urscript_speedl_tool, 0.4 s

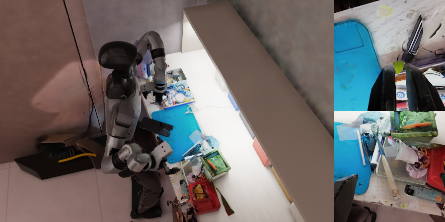R 27 1044 581, 72 59 37, 46 0 -89, 81. L -35 1152 971, -6 100 4, -3 -4 100, 10. Camera 1196, 0 78 62, 100 0 0

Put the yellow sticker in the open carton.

speedl(in_tool([0.000, 0.000, 0.000, 0.00, 0.00, 0.00]), a=5) # right
rq_move(0) # right
speedl(in_tool([-0.059, 0.120, -0.092, -0.18, -0.05, -0.07]), a=5) # left
rq_move(255) # left
